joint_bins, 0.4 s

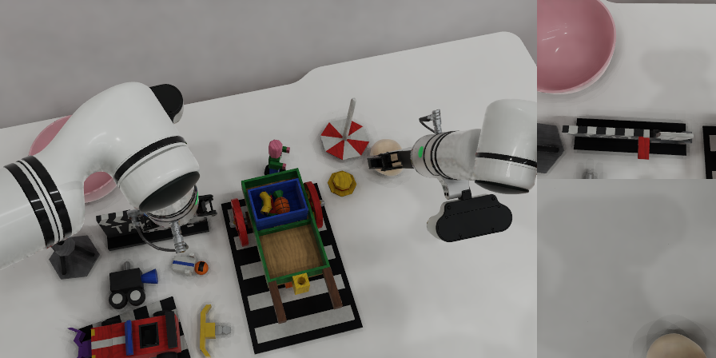R joints 48 90 -150 -66 38 43 -112, 479 -232 55, 50 -2 -87, 2 100 -1, 60. L joints -72 -90 148 75 -66 -68 -72, 414 106 145, 26 1 -96, 1 -100 0, 11. Camera 111 68 804, 45 -11 -89, -25 -97 0

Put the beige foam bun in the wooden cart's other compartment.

130 135 126 145 132 117 120 255 128 128 128 128 128 128 128 48
